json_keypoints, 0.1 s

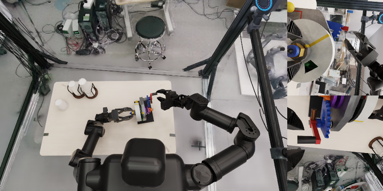R 496 -104 199, 46 60 -66, 75 13 65, 36. L 400 89 88, 18 -98 1, -98 -17 12, 42. Camera 48 -5 1288, 38 0 -93, 0 -100 -1
{"right": {"points": [440.8, -175.5, 277.3, 475.0, -107.6, 180.4, 517.0, -100.1, 216.7]}, "left": {"points": [378.8, 206.8, 85.9, 369.8, 83.3, 91.2, 430.4, 94.1, 84.1]}}

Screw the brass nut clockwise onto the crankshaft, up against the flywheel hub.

{"right": {"points": [440.7, -175.5, 277.5, 474.9, -107.5, 180.5, 517.2, -100.0, 217.1]}, "left": {"points": [378.0, 205.0, 86.9, 372.4, 82.4, 104.3, 425.5, 91.3, 73.1]}}
